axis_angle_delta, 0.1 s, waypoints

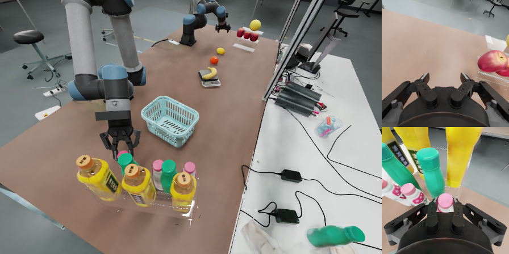R 449 -924 243, 39 -59 -71, -83 -56 0, 37. L 319 694 132, 4 65 -76, 97 16 18, 85. Camera 755 -1085 759, -23 59 -78, 90 43 7

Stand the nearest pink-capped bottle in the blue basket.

right position: -0.4 1.3 1.1; rotation: 0.12 -0.96 -0.27 0.4; gripper: 0.0
left position: 0.0 0.0 0.0; rotation: 0.01 0.91 0.42 0.5; gripper: 8.5
